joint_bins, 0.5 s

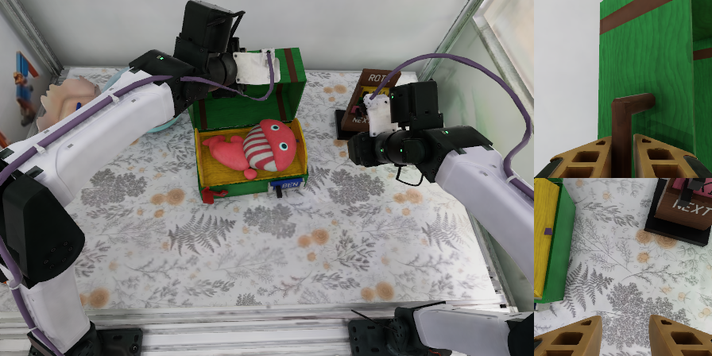R joints 8 80 61 -36 -2 -3, 361 -248 166, 56 11 -82, 20 -98 0, 29. L joints -33 114 106 -24 -4 67, 501 5 260, 75 -39 -54, -62 -10 -78, 11. Camera -5 1 702, 48 -7 -88, -4 -100 6

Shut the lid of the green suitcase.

128 128 128 128 128 128 82 108 96 71 160 108 121 29
